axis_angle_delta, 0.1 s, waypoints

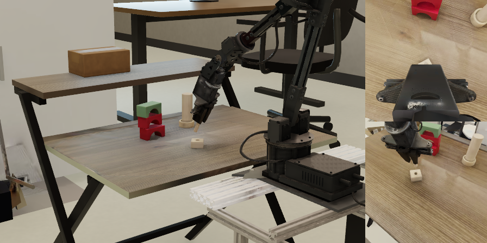R 248 36 78, 41 7 -91, 31 -95 7, 8. Camera -773 865 429, 77 -58 -27, -60 -80 0

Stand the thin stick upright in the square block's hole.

position: -0.3 0.0 -1.2; rotation: -0.51 0.76 0.41 1.4; gripper: 0.0
